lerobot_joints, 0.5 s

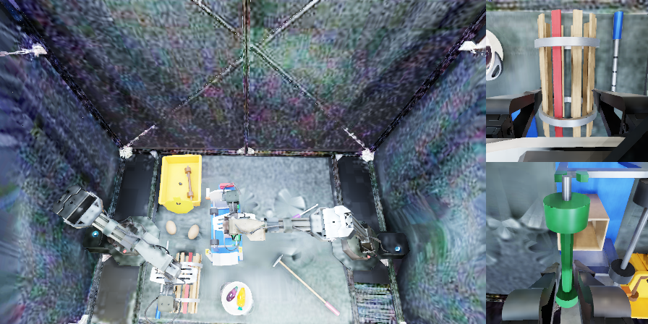R joints 1 30 -29 -20 89 88, 55 37 158, 34 1 -94, -8 100 -2, 12. L joints -29 -15 30 -7 68 63, -157 224 150, -16 -2 -99, 1 100 -2, 61. Camera -225 -6 1236, 45 2 -89, 2 -100 -1
{"right_j1.pos": 1.1, "right_j2.pos": 30.4, "right_j3.pos": -29.1, "right_j4.pos": -19.8, "right_j5.pos": 88.6, "right_j6.pos": 87.8, "right_grip.pos": 18, "left_j1.pos": -29.5, "left_j2.pos": -14.5, "left_j3.pos": 30.4, "left_j4.pos": -7.4, "left_j5.pos": 68.1, "left_j6.pos": 63.1, "left_grip.pos": 94}

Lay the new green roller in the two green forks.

{"right_j1.pos": 2.1, "right_j2.pos": 30.5, "right_j3.pos": -27.3, "right_j4.pos": -20.9, "right_j5.pos": 86.5, "right_j6.pos": 89.1, "right_grip.pos": 0, "left_j1.pos": -29.5, "left_j2.pos": -14.5, "left_j3.pos": 30.4, "left_j4.pos": -7.4, "left_j5.pos": 68.1, "left_j6.pos": 63.1, "left_grip.pos": 95}
